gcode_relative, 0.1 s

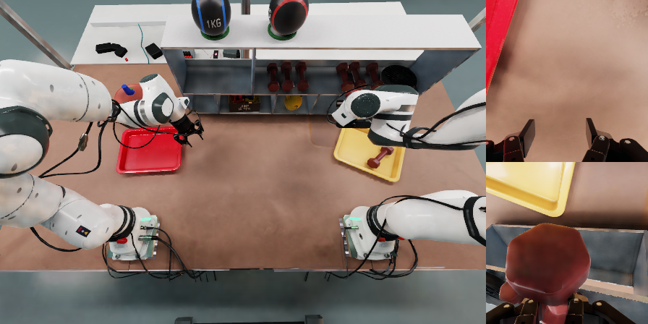R 496 -465 236, 58 -38 -72, 21 92 -32, 27. L 375 259 101, -21 -27 -94, 54 -83 12, 63. Camera -46 20 935, 35 1 -94, 0 -100 -1

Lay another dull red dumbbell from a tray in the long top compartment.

T1 G91 G1 X15.6 Y10.8 Z6.0 A-0.2 B-0.2 C2.3 S0.0
